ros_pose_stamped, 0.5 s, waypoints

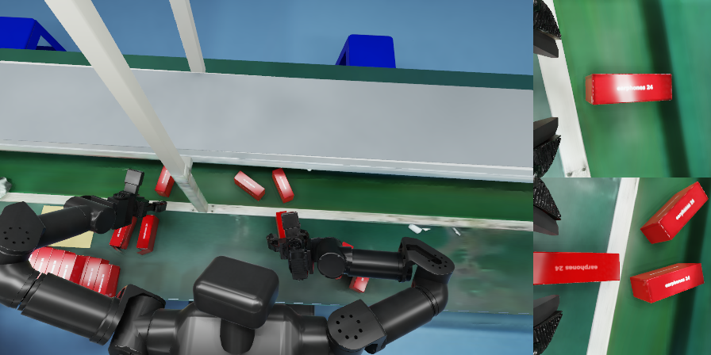R 306 -114 100, 49 11 -87, 21 -98 -1, 64. L 406 376 82, 42 -9 -90, -21 -98 0, 64. Camera 71 -46 1277, 35 1 -94, 5 -100 1
right_pose: {position: {x: 0.3057, y: -0.1136, z: 0.1000}, orientation: {x: -0.961, y: -0.101, z: -0.257, w: 0.031}}
right_gripper: {position: 0.0640}
left_pose: {position: {x: 0.4056, y: 0.3761, z: 0.0817}, orientation: {x: 0.970, y: -0.102, z: 0.220, w: 0.022}}
left_gripper: {position: 0.0638}

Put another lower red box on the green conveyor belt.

right_pose: {position: {x: 0.3331, y: -0.1114, z: 0.0410}, orientation: {x: -0.961, y: -0.099, z: -0.256, w: 0.027}}
right_gripper: {position: 0.0603}
left_pose: {position: {x: 0.4058, y: 0.3758, z: 0.0818}, orientation: {x: 0.970, y: -0.101, z: 0.219, w: 0.023}}
left_gripper: {position: 0.0643}
